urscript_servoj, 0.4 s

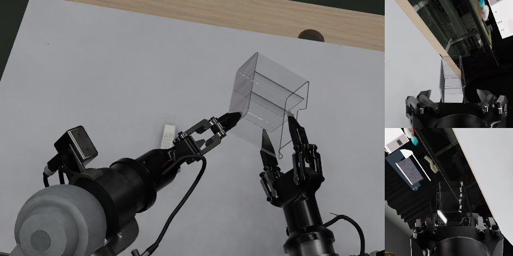R joints -77 77 17 105 129 -7 1, 520 -80 146, 93 37 -3, -22 47 -86, 61. L joints 61 -72 -8 -129 -100 16 -57, 472 4 209, 73 -48 -49, 21 -52 83, 88. Camera 111 -27 1032, 39 8 -92, 19 -98 0
servoj([-1.3494, 1.3398, 0.2975, 1.8361, 2.2444, -0.1138, 0.0167]) # right
rq_move(79) # right
servoj([1.0597, -1.2593, -0.1355, -2.2443, -1.7504, 0.2846, -1.0034]) # left
rq_move(0) # left

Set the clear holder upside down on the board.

servoj([-1.3307, 1.2990, 0.2537, 1.8411, 2.3105, -0.0642, -0.0109]) # right
rq_move(113) # right
servoj([1.0394, -1.2513, -0.1258, -2.2352, -1.7882, 0.2571, -1.0098]) # left
